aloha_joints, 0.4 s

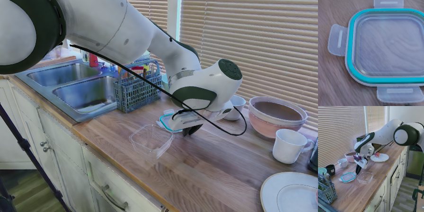R joints -18 31 1 -97 36 129 -57, 686 -116 19, 22 43 -88, 89 -45 0, 18. Camera 134 -432 465, 68 56 -47, 64 -77 1
[-0.312, 0.544, 0.014, -1.694, 0.637, 2.249, -0.996, 0.21]

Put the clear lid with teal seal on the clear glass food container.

[-0.338, 0.552, 0.042, -1.692, 0.726, 2.238, -1.053, 0.21]
